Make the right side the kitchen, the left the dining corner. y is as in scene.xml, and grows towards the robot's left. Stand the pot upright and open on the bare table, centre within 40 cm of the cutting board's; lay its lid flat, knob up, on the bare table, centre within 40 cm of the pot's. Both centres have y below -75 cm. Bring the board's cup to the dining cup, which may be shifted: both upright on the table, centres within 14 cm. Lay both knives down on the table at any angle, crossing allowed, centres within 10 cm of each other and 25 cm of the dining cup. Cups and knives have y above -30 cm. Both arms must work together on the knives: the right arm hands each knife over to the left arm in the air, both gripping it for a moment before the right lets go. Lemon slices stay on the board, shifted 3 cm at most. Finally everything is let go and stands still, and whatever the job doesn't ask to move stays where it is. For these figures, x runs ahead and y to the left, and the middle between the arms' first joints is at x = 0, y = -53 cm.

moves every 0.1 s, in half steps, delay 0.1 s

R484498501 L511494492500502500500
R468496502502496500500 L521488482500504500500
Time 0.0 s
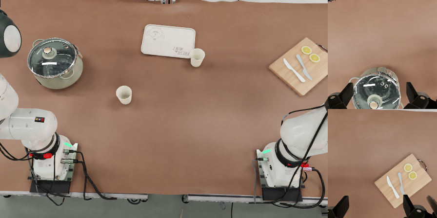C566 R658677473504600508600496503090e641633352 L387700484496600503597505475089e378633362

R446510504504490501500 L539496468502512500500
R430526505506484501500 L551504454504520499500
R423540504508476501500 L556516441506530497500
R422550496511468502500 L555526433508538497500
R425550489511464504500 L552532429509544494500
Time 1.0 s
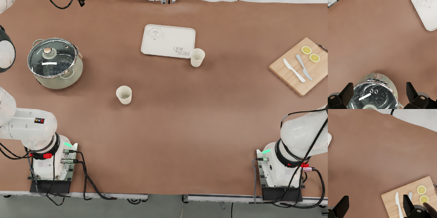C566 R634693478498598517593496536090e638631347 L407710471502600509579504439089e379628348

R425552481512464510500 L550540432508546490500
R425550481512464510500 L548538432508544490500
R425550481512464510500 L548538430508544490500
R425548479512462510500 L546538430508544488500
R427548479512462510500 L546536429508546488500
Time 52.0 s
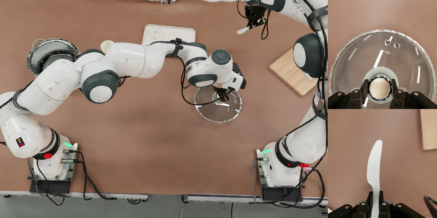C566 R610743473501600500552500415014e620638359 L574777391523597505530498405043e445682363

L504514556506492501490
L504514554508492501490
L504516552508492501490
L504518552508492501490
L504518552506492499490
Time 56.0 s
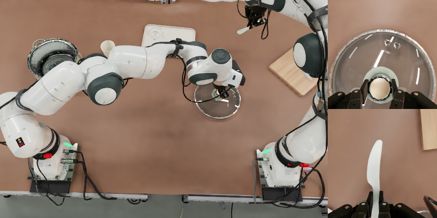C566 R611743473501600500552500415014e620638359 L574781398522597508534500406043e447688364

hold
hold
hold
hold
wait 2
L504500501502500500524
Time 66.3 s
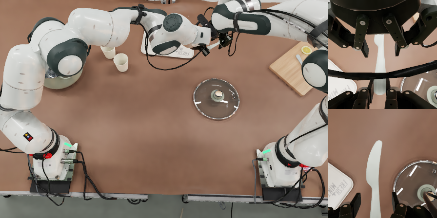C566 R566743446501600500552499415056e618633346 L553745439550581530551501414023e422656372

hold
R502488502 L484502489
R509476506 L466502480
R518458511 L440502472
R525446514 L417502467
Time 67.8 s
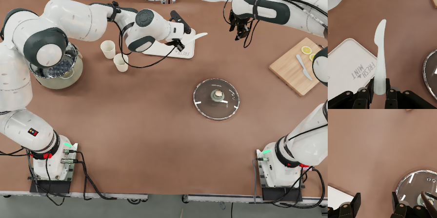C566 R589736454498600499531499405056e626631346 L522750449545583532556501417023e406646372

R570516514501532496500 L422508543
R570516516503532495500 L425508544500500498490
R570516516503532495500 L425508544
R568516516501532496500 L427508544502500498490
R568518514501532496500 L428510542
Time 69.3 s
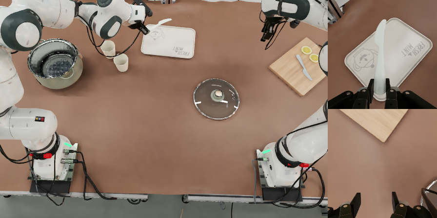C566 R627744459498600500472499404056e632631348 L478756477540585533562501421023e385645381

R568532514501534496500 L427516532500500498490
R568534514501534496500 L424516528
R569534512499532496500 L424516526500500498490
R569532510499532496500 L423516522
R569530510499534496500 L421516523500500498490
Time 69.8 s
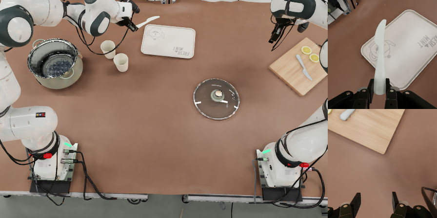C566 R640748459498600500454499411056e633632349 L462759484539586533564501423023e378646383

R569530508499534494500 L420516521
R568532506499534494500 L420516519500500498490
R570532505499534494500 L422514516
R570532503499534496500 L421514515499500496490
R572532503499532496500 L421516515
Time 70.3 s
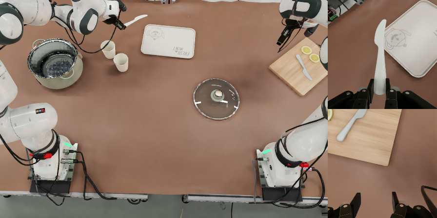C566 R653751458498600500436499423056e634632351 L446762489537587533565501424023e370647383

R571530501499532494500 L419516515499500496490
R571530499499534494500 L419520515500500498490
R571530499499534494500 L421522515500498498490
R571530497499534494500 L425524514
R573532497499532494500 L427528513
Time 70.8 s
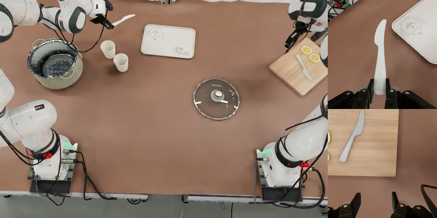C566 R665755455498600500422498437056e636633353 L429766492535588533567501426023e362648383

R573532497499532494500 L427534513501500496490
R572532495499532494500 L428538515
R572532495499534494500 L434546516501500496490
R572534495499534494500 L438552518
R573534497499534494500 L447562520504500497490
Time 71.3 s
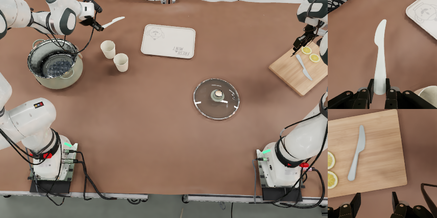C566 R677758452498600500411498454056e637634356 L415773493534588532569499427023e355652385

R573536497499532494500 L456568524
R573538497499532494500 L470572526506500497490
R569538497497528494500 L484570525508502497490
R555532500497522492500 L496554525508502499490
R547532503497516492500 L504540524508504499490
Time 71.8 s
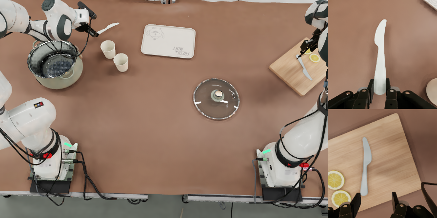C566 R688763449497600501404497471056e638636359 L407786494535589531570498429023e352657389

R542528508499512492500 L506526521508504501490
R538528509499510494500 L504518522508504501490
R536526510497508494500 L502514520508504501490
R530522511497504494500 L501512518508504501490
R527522513497502494500 L501514518510504500490
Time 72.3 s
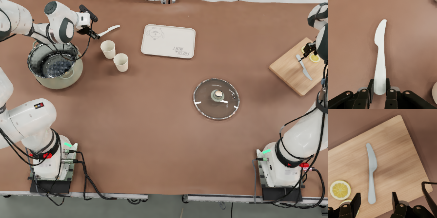C566 R693767448497600501403498478056e638638362 L408790494535589531570497429023e352661392

R523524516499500494500 L501518516510504500490
R521526516499500494500 L503520516508504501490
R521528516499498494500 L503522516508504499490
R519526515497498494500 L503516518508504499490
R517520515497498494500 L501512518508504501490
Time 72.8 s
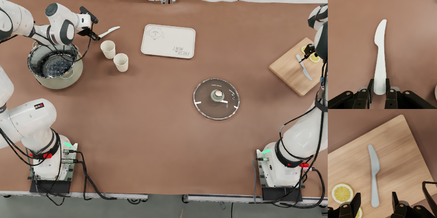C566 R695769447498600501402498479056e638639364 L408793494535589531570497429023e352662393

R515516517497498494500 L501508518508504501490
R513512518499496494500 L501506516508504501490
R513510518 L501506514508504501490
R513510518 L501506514508504501490
R513510514 L502506512506502499490
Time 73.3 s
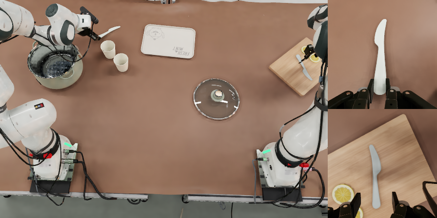C566 R696770448499600501402499479056e637640365 L408793495535588532569499428023e352663393

R510510510 L502504510
R507506505 L503502506
hold
hold
R498494498 L500496498
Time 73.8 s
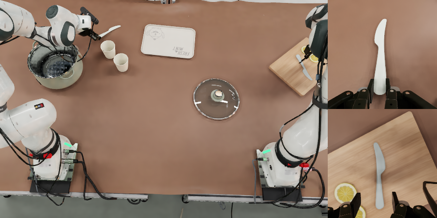C566 R697772450501600499403501478056e637641368 L408794497536587534569500428023e351665394

R496494499 L500496498
R496496499 L500496498
R495496497 L500496498
R495496497 L500496498
R495496497 L500496498
R495496497 L500496498
R495496497 L500496498
R495496497 L500498498500500500523
R495496497 L499498496500500500523
R495496497 L497498496500500502523
R495498497 L497498496500500502515
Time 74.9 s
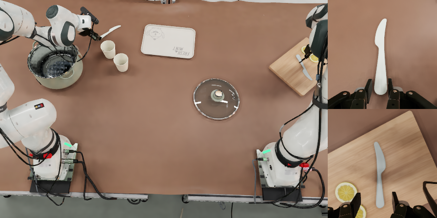C566 R697771450501600500403501478056e637641368 L408794497536587534569500428044e351665394

R497500494 L497498496
R497502494 L497498496
R497502496 L497498496
L499498496
L499500496
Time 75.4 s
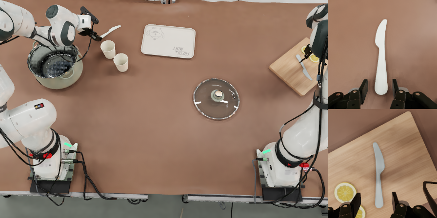C566 R697771449500600500402500478056e637641367 L408793497535587534569500428046e352665394

L499502494
L499502494
L497502494
L498482498
L498462500
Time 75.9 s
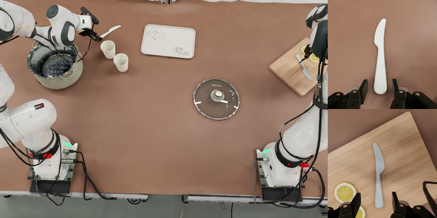C566 R697771449500600500402500478056e637641367 L408793496535587534569501427046e352663393

L494436499498498500500
L491418496496496499500
L478412492492490499500
L464414490490486500500
L449424489488484502500
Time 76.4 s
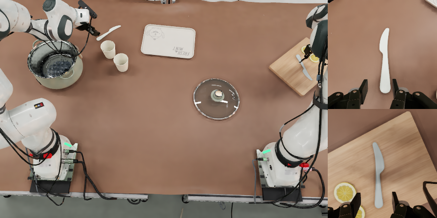C566 R697771449500600500403500478056e637641367 L405781498532588535570503429046e353657388

L443432488486482503500
L435442490486480501500
L431448492486480499500
L429456493486480499500
L428462495486480499500
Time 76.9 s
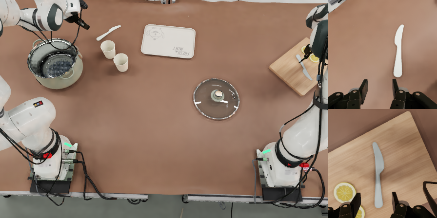C566 R697771449500600500403500478056e637641367 L392770497524592532577502436046e353649381

L427466499486480499500
L427468503487480498500
L424470508487478496500
L422472508487478496500
L421474504487480496500
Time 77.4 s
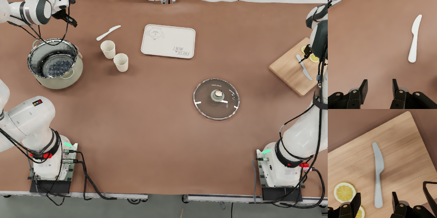C566 R697771449500600500403500478056e637641367 L376766496517594528584501445046e353645376

L423474502487480496500
L426472495487480496500
L429472489487480494500
L431470480487480494500
L434470472487480494500
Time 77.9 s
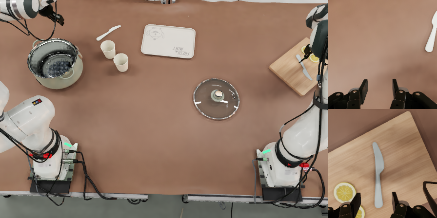C566 R697771449500600500403500478056e637641367 L360762493512597523589500455046e352643373

L438472463487480494500
L443472456487480494500
L451472446487480494500
L458474437487480494500
L466476427487480494500
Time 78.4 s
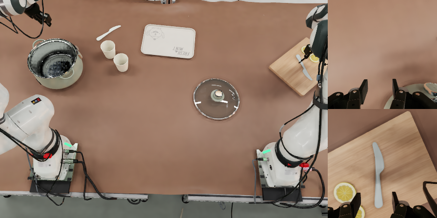C566 R697771449500600500403500478056e637641367 L346757485509598517594498466046e353639367

L473476420487480494500
L480478414489480494500
L484478413489480494500
L488478411489480494500
L490478410487482494500
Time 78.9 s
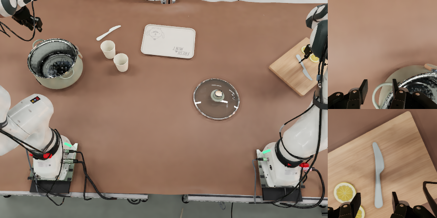C566 R697771449500600500403500478056e637641367 L339753471507599511597496478046e358634359

L492480410489482494500
L494480412489482494500
L494484412489480494500
L495486416489482494500
L499488439493486493500
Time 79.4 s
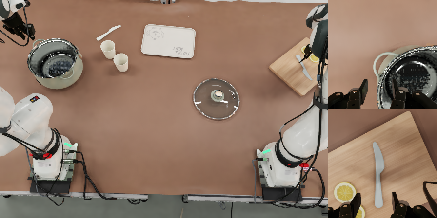C566 R697771450500600500403500478056e637641367 L335751454506600503599495490046e365629351

L503492451495490493500
L505496458497492492500
L507500462497494492500
L506500468499494492500
L510498478499496492500
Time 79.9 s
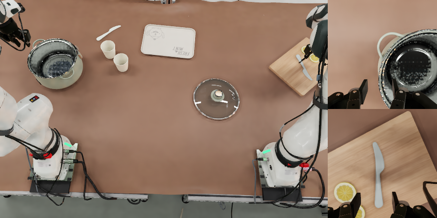C566 R697771450500600500403500478056e637641367 L333751445505600500600495496046e370628346

L511500484501498492500
L512502490501500492500
L511506492501502492500
L511508492501502492500
L509510494502502491500
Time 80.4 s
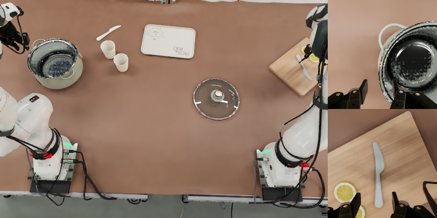C566 R697771450500600500403500478056e637641367 L332752441506600499600494499046e371627345

L509508496502502491500
L509504502503504493500
L510500508505504493500
L510498512505504493500
L510496512505504495500
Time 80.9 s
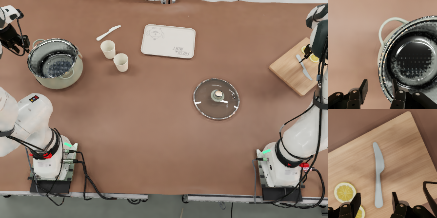C566 R697771450500600500403500478056e637641367 L332753439506600498600494500046e371627345

L510496512505504493500
L508496511505504495500
L505498507504504497500
L503500506
L503500504
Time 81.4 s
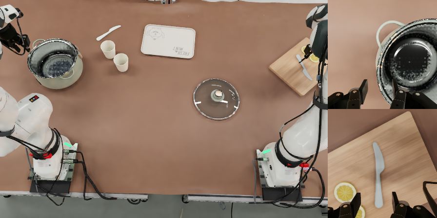C566 R697771450500600500403500478056e637641367 L333753440509600500600491498046e372627345

hold
hold
hold
hold
R502516498500500500488 L500518500500500500514
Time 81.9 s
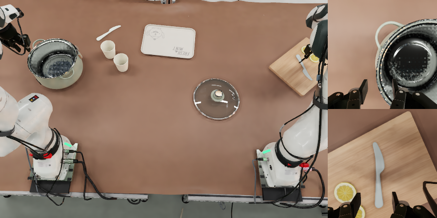C566 R697771450500600500403500478056e637641367 L334753440509600500600491497046e371627345

R502532498500500500488 L500536500500500498514
R501554496500500500489 L500562500498500498514
R503576495 L500582502
R501584496 L501594506
R504582497 L499594506
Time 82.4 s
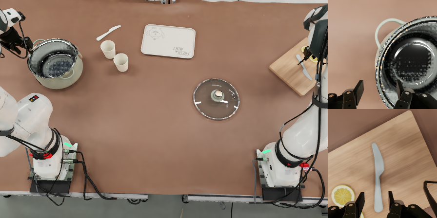C566 R696777449501600499402501478044e636643370 L334760440509600502600491498060e369628347

R506562497 L498574509
R504548501 L497564507
R503538504505498505500 L495554507
R501528506505498505500 L493542505
R501528506505500505500 L494540503
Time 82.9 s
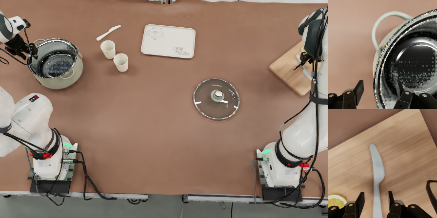C566 R697784448502600498402502478044e636647374 L334770440510599501599490496060e362630352

R501528508505500505500 L494538503
R501530508505500503500 L494538503
R501528508 L496534503
R501528508 L496534503
R501530508505498503500 L496536503
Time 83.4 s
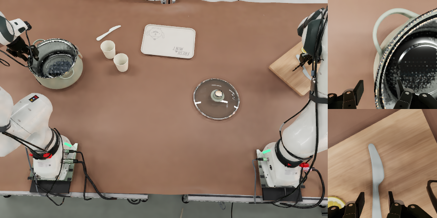C566 R697786447502600498402502478044e636648376 L334773440511599501599490497060e360631354

R503530508505498505500 L496538503
R503528508505498505500 L498536502
R505524507 L500530502
R504520509 L500526502
R504516509 L500520502
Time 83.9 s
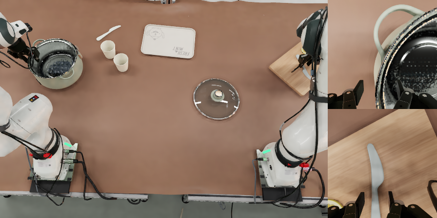C566 R697788447502600498402501478044e636649377 L334775440511599501599489497060e358632355

R502516510 L498518502
R502516510 L498518502
R503514508 L501518504
R505510505 L501514504
R503506504 L499508506
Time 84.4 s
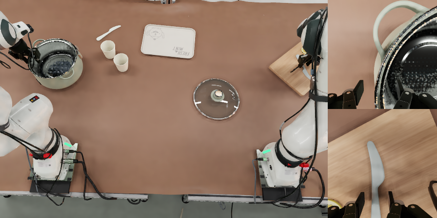C566 R697790448500600500403500478044e637649378 L334778440509600500600491497060e357632356

L497500507
L495496507
R496496501 L497494505
R498496498 L500496500
L502498498
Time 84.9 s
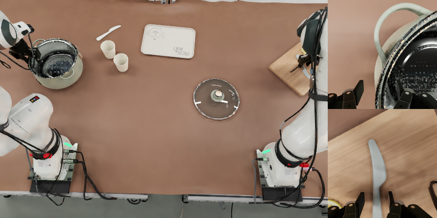C566 R697791449500600500403500477044e637650378 L333778441509600500600491498060e356633357

R498498498 L501498496
R498498498 L501498496
R498498498 L501498496
R498498498 L501498496
R498498498
R498498498
R498498498
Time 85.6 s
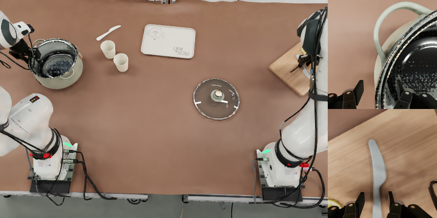C566 R697791449500600500403500477044e637650378 L334778441509600499600491498060e356633357

R498498498
R498498498500500500460 L500498500502500500460
R498498498500500500460 L500498500502500500460
R498498498500500500460 L500498500502500500460
R498498498500500500474 L500498500502500500460
R498498498500500500487 L500498500502500500474
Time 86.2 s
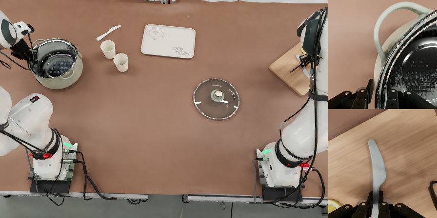C566 R697791449500600500403500477013e637650378 L333778441509600499600491498020e356633357

R500498498500502500487 L500498500502500500481
R500498498500502500487 L500498500502500500481
L500498500502500500481
R499498496
hold
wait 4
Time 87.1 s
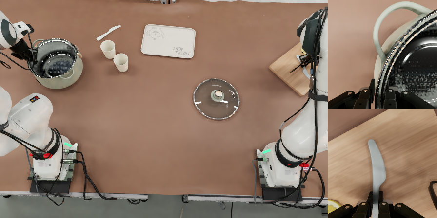C566 R697791448500600500402500478013e637650378 L333778440509600500600491498019e356633357

hold
hold
hold
hold
hold
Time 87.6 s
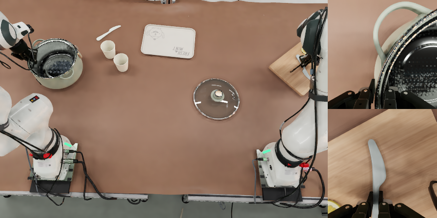C566 R697790448500600500402500478013e637649377 L333778440510600500600490497019e357633356

hold
R500484502 L502482500
R500468502 L502466500
R489448504500494500490 L502442500
R474434503498490500490 L502418502
R454432504496476501490 L506396499496502503490
R438434505494466501490 L508384499
R430440507494456501490 L516380501496504503490
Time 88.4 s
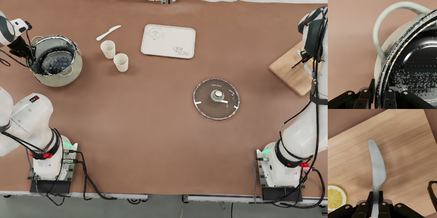C566 R692780452500600502404501471013e635645372 L335770440510600501599490497019e362630352

R428446507494450499490 L523380506
R430450507496444499490 L534386510498506500490
R432452506496442499490 L543392512498506500490
R434452506496440499490 L554400516498508500490
R432452508496440499490 L562404519498506498490
